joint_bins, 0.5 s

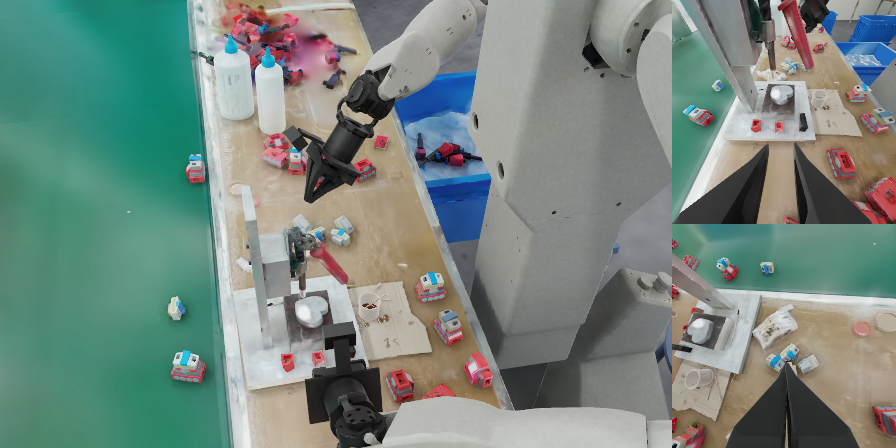R joints 12 -49 29 129 -74 -35 -42, 392 -151 107, 57 28 -77, 21 -96 -19, 0. L joints -1 59 -27 -101 25 -4 60, 414 218 105, 2 -87 -49, -100 -2 0, 29. Camera 523 835 1027, -13 -70 -71, -98 18 0

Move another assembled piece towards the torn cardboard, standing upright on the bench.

152 98 110 136 128 142 139 158 128 128 128 128 128 128 128 82
